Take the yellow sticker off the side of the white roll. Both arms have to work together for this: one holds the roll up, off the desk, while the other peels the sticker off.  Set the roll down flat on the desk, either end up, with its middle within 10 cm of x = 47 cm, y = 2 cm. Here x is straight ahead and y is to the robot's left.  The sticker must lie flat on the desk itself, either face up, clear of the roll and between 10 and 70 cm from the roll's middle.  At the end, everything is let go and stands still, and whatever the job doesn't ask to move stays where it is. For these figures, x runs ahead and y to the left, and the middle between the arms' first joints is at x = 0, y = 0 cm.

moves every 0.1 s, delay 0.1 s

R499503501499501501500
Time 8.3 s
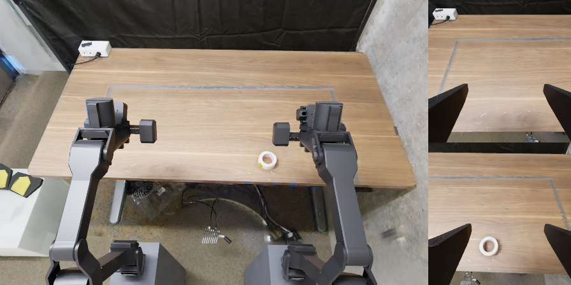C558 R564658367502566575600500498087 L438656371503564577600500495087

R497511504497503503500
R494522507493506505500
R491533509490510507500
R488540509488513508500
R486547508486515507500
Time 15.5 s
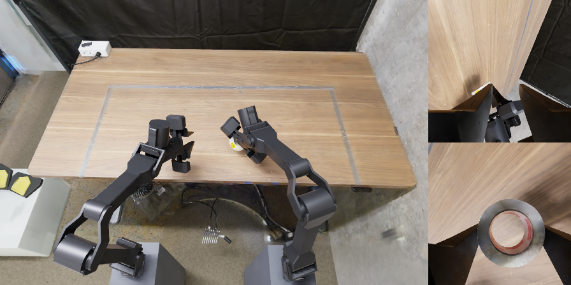C558 R522710387480585548570547446063 L482686377550553568493424564031

R486494507502499506490 L505503502498497494500
R488494506502500505490 L504503502499498495500
R488495506502500505490 L504503502499498496500
R487495506502499505490 L504503502499498495500
R487494507502499505490 L505503502498497495500
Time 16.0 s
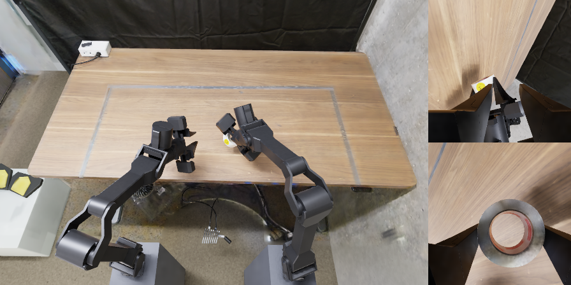C558 R516708390472582551566554448062 L485688378552551569485426566031

R486493507502499505490 L505503503498497495500
R486494506502499505490 L504503502499498495500
R487495506501499505490 L504503502499498495500
R489495506501500504490 L504502502499498495500
R493495504501500503490 L503502501499499497500
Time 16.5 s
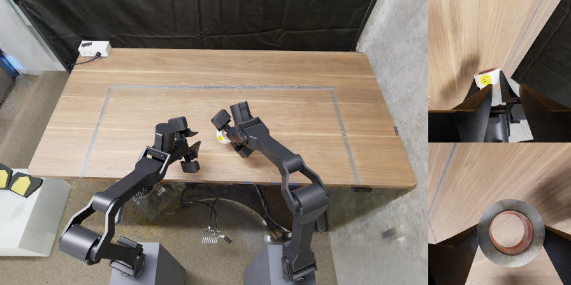C558 R510706393465578552562561450062 L487690379553548570475430567031

R493496503501500503490 L502501502500499498500
R492496504502499503490 L502501502500498497500
R492496505502500503490 L502501502499498497500
R492496504501500503490 L502501502499499497500
R493496503501500503490 L502501502499499497500
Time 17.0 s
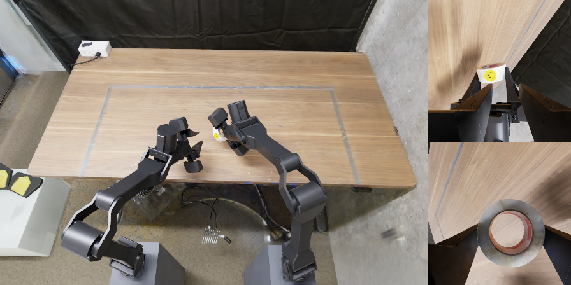C558 R506705395462575553559564452062 L488691380553547571470432567031

R494496503 L502501502
R495496503501499502490 L502501502500499498500
R495497502 L502500501500499498500
R495497503501500502490 L502500501
R495497503 L501501501499499498500
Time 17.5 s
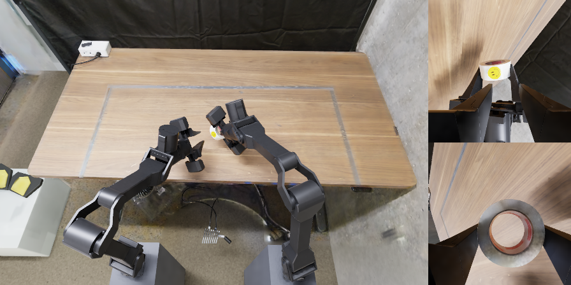C558 R504704396459574554557567452062 L489691381554546571467434567031

R495496503501500502490 L501501501
R495496503 L502500502500499498500
R496498502501500502490 L501501502
R496497502501500502490 L501501501500499498500
R496497502501499502490 L502501500
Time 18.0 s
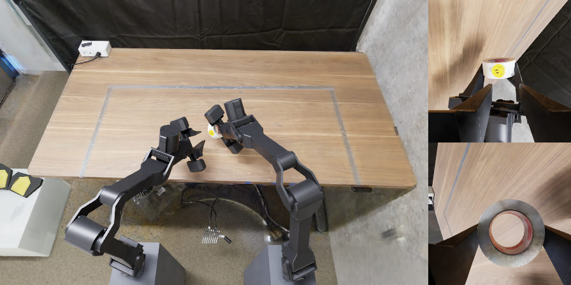C558 R502703397457572555556569453062 L490692381554545571464435567031

R495497502 L501500501499499498500
R495498502501500502490 L501500502
R496497502 L501500501
R499498502
hold
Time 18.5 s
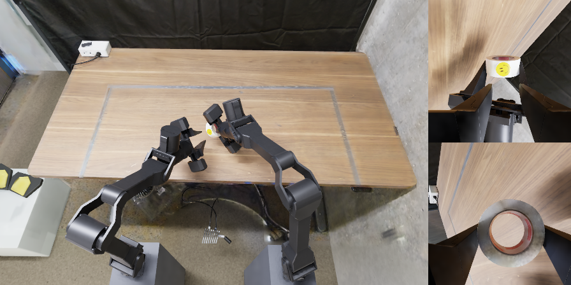C558 R500703398455570555554571454062 L490692382554544571462437568031

hold
R499497500
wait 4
L503504505501500499500
L505506509
L507507511502500499500
L504504507
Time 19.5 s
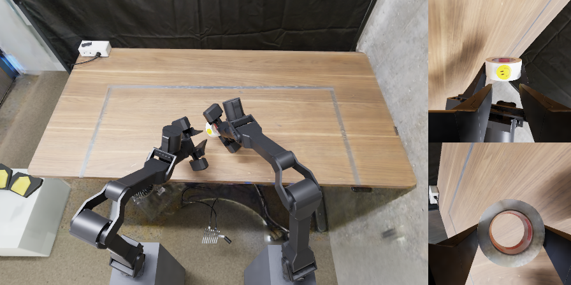C558 R500703398455570555554571454062 L492694384555543572462436567031

L504505507
L505505509501499499500
L506506511
L504504507
L504504506
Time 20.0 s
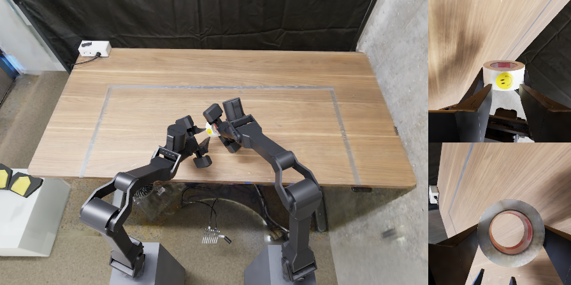C558 R500703398455570555554571454062 L494697388554541573460436566031

L504503507501500499500
L505503507
L504502505
L504502505
L502502503
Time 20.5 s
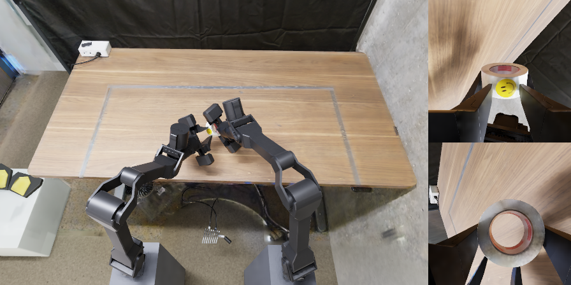C558 R500702398455570555554571454062 L496699391555540573460436565031

hold
L500501501500500500493
L500500501500500500493
L500500501500500500486
L500500501500500500492
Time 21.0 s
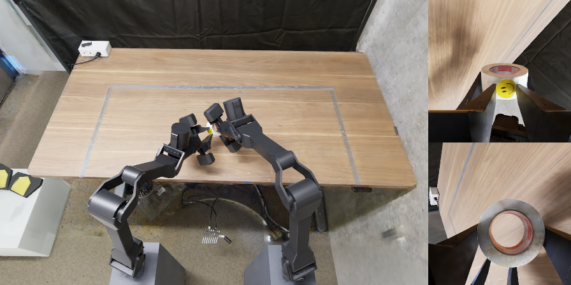C558 R501703398456570556553571454062 L497699391555540573460436565022

L500500500500500500487
L500500500500500500488
L500500500500500500489
L501500501500500500493
L499499499500499500493
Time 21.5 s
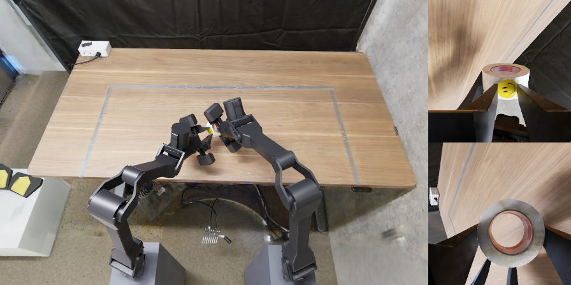C558 R501702398456570556553571454062 L497699391555540573460436566018

L497498497500499500493
L496498496
L497497496
R502500502 L499499497
R502501501 L499499498
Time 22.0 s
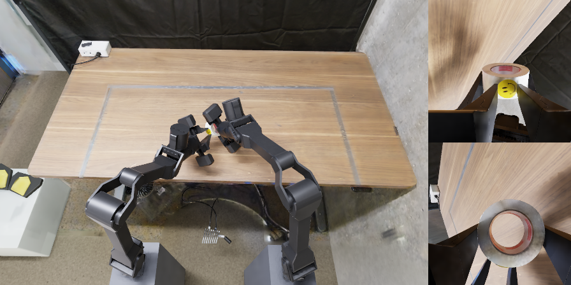C558 R499702397454570555554571454062 L495698390554540574459436565018

R502500501 L498497497
R500501500 L497498496
R500501501 L497498496
L498499496
L498498496
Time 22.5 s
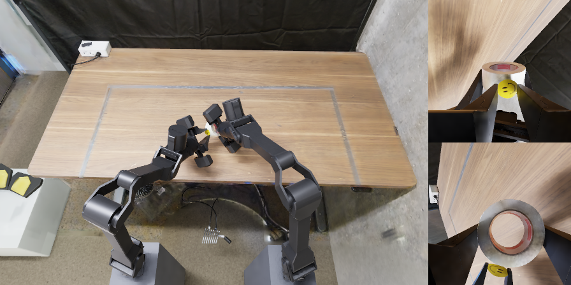C558 R500703398455570555554571454062 L494697389554540574459436565018

L498498496
L498498496
L498497496
L498499496
L499499497
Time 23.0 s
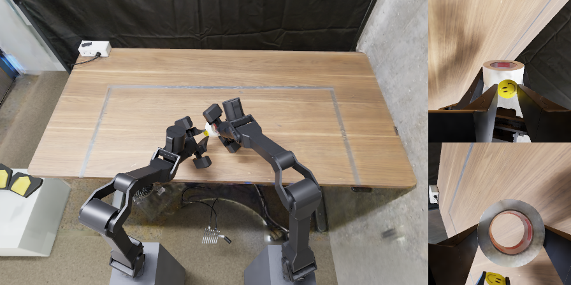C558 R500703398455570555554571454062 L493696387554540574459436565018

hold
hold
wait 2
R502503500499499496490 L495504499496501503490
R503505500499497493490 L489508498492501506490
R503506500499497491490 L488509498490500508490
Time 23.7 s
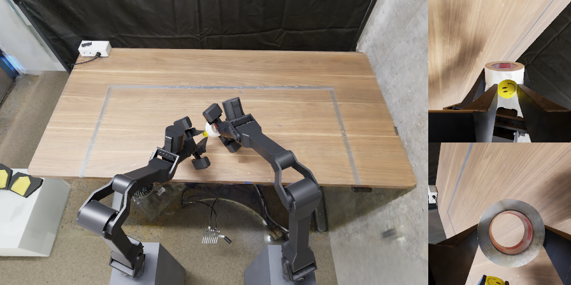C558 R500703398456572554556569454062 L492697386553544572461437567018

R504507500499497490490 L489509498489500508490
R503507499499497490490 L488508499489500507490
R503507500499497490490 L487509498490500507490
R503507500499497490490 L488508498490500507490
R504507500499497490490 L488509498490500508490
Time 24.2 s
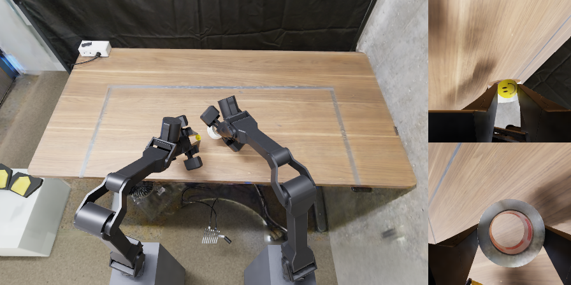C558 R502706398466579551569557456062 L485702385546563562469446578018

R504508499499497490490 L488510498490500508490
R504507500499497491490 L488510498490500507490
R503506500499497490490 L488510498489500507490
R503507500498497490490 L488509498489500508490
R503506500499498490490 L488509498490500508490
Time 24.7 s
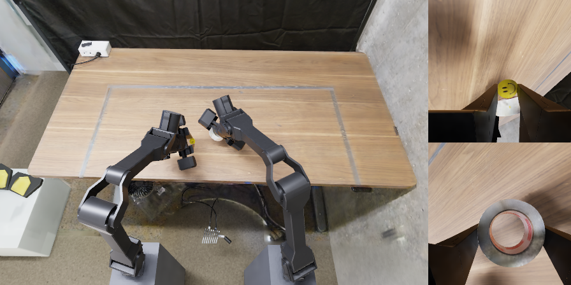C558 R504710398477585547580544459062 L479706384537579549476457587018

R504507500499498490490 L487509498490500507490
R504507500499497490490 L488510498489500507490
R504507499498497491490 L488509498489500507490
R504507500499497491490 L487509497490500508490
R503507500499497490490 L487509498490500508490
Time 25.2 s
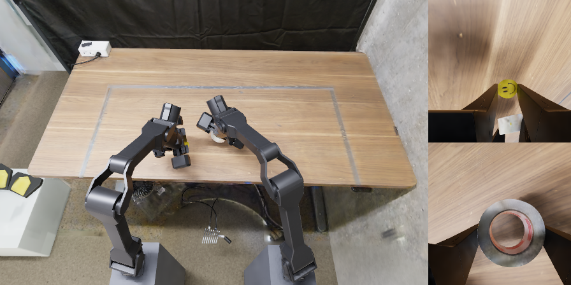C558 R506713397490589544588529463062 L473711383526590534481471594018

R503507500499497490490 L487509498489500508490
R503507500499497490490 L488509498489500507490
R504507500499497490490 L488509498490500507490
R502504500499498494490 L493505499494500505490
R502503499499498495490 L493505499494500504490
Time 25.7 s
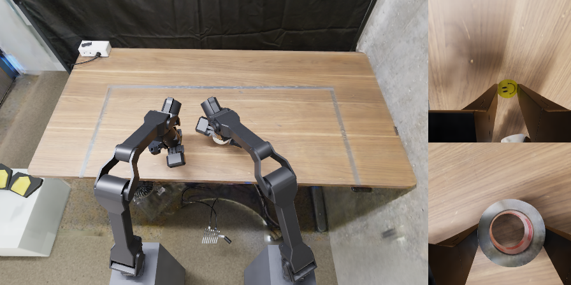C558 R507716398502591542593513467062 L467715382514597517484485597018

R501504499499498494490 L492506499493500505490
R503505500499498493490 L491506498493500506490
R502505500499498493490 L492506498493500505490
R501503500500499496490 L495504499496500503490
R501503500500499497490 L496504499496500503490
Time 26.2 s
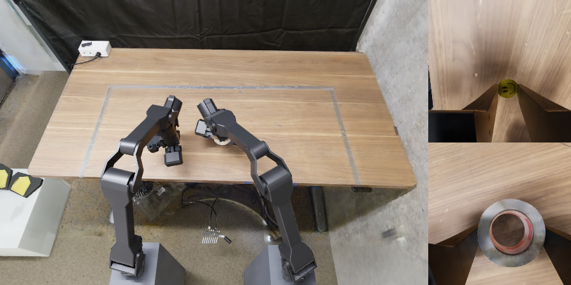C558 R509718398510591541595504470062 L463718381506600507485494599018

R501504499 L495504500496500503490
R500505500499499498490 L495505500495500503490
R501505500499499497490 L496504500496500503490
R500503500 L496505499497500503490
R500503499500500498490 L496504499497500502490
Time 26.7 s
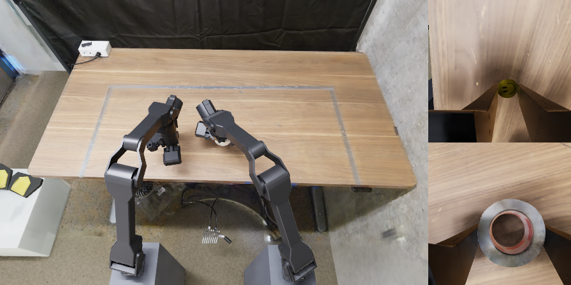C558 R509720398513590541596500471062 L461720381501600500485500599018

R500503499 L497503500497500502490
R501502500 L499503500
R500503500 L500504500
R501504500 L500504500
R500504500 L500505500
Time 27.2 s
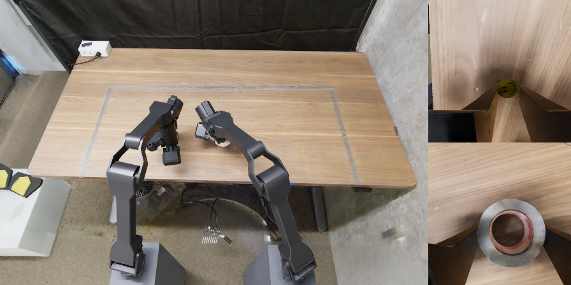C558 R509721397514590541596498471062 L460721381499600497485503599018

R500504500 L499505500
R500504499 L499505500
R500504500 L500504501
R500504500 L500504500
R500503500 L500504500
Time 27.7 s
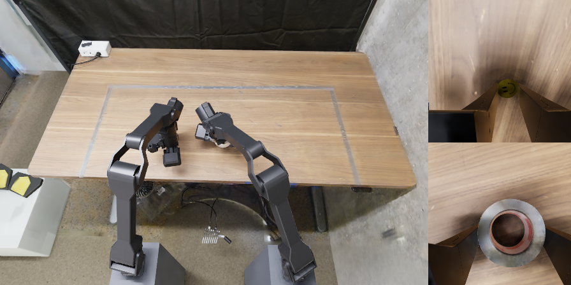C558 R509723397514590541596498471062 L460723381499600497485503599018

R500505499 L500504500
R500503500 L500503500
hold
hold
hold
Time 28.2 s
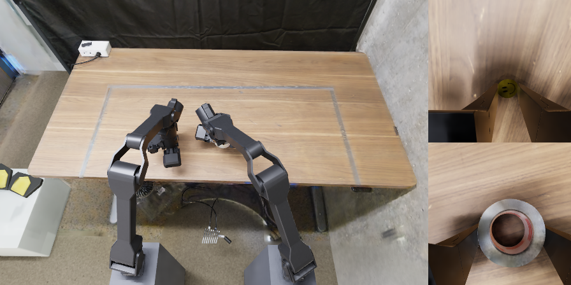C558 R509724397514590541596498471062 L460725380499600497485503599018

hold
R500500500500500500515 L500500501501500500514
R500500500500500500515 L500500500500500500512
R500500499500500500524 L500500500500500500519
R500500500500500500510 L500499500500500500506
R500499500500500500506 L500498500500500499506
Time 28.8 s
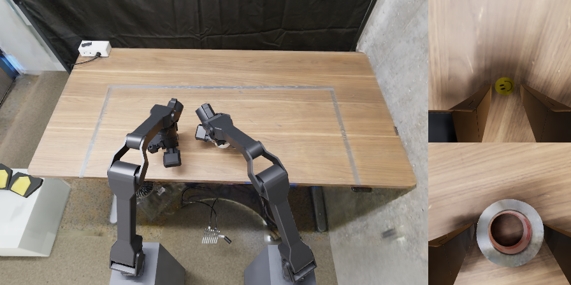C558 R509724397514590541596498471083 L460725381499600497485503599037

R500499500 L500497500
R500493498 L501493500
R499488496 L500489500
R499485496 L500486500
R498485496 L500486500
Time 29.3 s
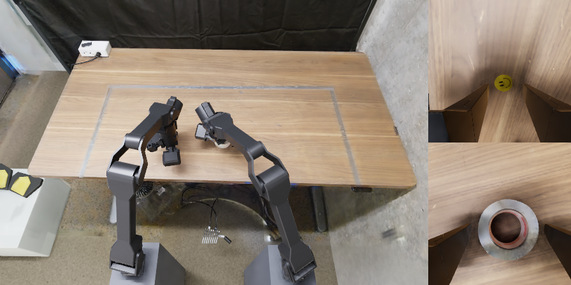C558 R509721397514590541596498472086 L460722381499600497485502599039

R499487497 L501487501
R499487496 L501488500
R499487496 L501487500
R498485496 L500487500
R498484496 L500487500
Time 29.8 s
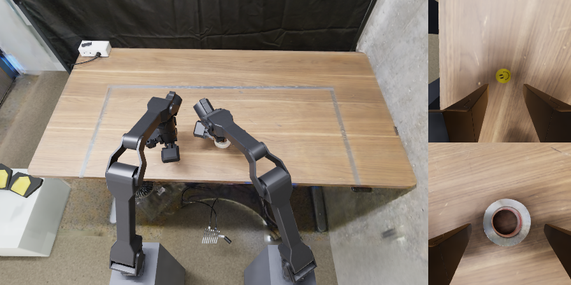C558 R508714395514590541596498472086 L460715381499600497485503599039

R499487496 L500488500
R499492498 L500493500
L501497500
hold
hold
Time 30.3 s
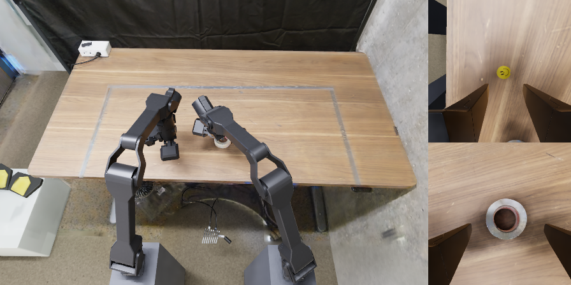C558 R508710394514590541596498472086 L460712381499600497485503599039

hold
hold
hold
hold
hold
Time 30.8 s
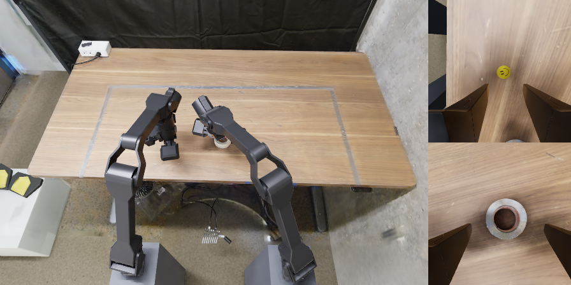C558 R508710394514590541596498472086 L460712381499600497485503599039

hold
hold
hold
hold
hold
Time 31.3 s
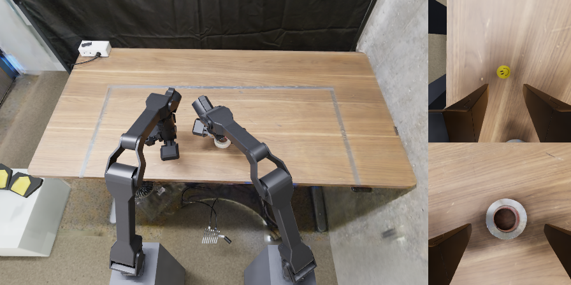C558 R508710394514590541596498472086 L460712381499600497485503599039

done
